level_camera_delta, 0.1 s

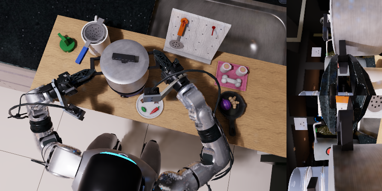R 38 683 302, -59 7 81, 3 100 -6, 14. L -148 685 243, 90 -2 44, 3 100 -1, 15. Camera 848, 0 97 25, 100 0 0

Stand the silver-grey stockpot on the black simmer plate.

R499507500502500500486 L500508499501501498485
